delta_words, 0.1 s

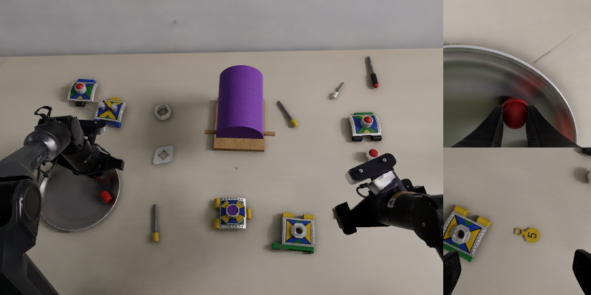R 253 699 206, -13 93 35, 94 0 35, 99. L -329 846 332, 0 100 -1, 100 0 -10, 19. Camera 872, -2 90 43, 100 3 0

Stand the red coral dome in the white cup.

R right 0 tipaway 0 open 1 L up 38 away 2 tipaway 0 close 19
